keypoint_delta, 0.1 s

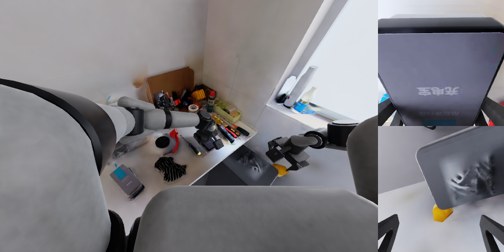R 399 482 264, 0 100 0, -34 0 94, 89. L 89 560 436, -10 98 15, -83 0 -55, 67. Base. Camera 620, 0 71 70, 100 0 0

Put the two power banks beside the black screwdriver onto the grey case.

R500500500 L497501500513499509483501490 B500500500
